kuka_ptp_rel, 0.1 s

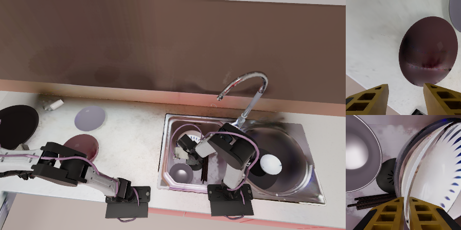R joints 44 101 28 -3 11 -41, 208 -78 147, 31 2 -95, 95 -11 30, 4. L joints 84 107 96 -81 24 35, 102 559 370, 40 -9 -91, 69 -63 36, 40. Camera -169 27 1145, 54 -1 -84, -2 -100 -1

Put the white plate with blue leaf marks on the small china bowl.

R: PTP_REL {A1 -0.20, A2 -1.93, A3 0.66, A4 -2.56, A5 0.03, A6 -0.11}
R: GRIP(0.0)
L: GRIP(40.2)
